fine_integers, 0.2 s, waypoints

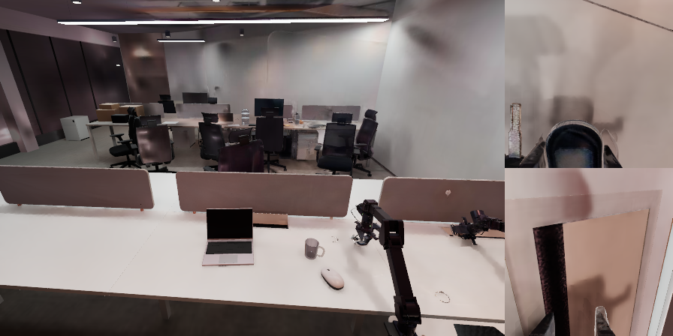R 649 -359 16, 61 -1 -79, 79 0 61, 25. L 471 309 61, -2 -6 -100, -95 -30 4, 35. Camera -681 869 976, 92 7 -38, 8 -100 0
64870,-35919,1562,18473,18364,6218,2484,47101,30855,6144,24864,-18244,254,3541

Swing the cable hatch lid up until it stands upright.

65107,-35920,99,18496,18288,6204,2395,44985,24743,6939,24882,-18361,388,2360
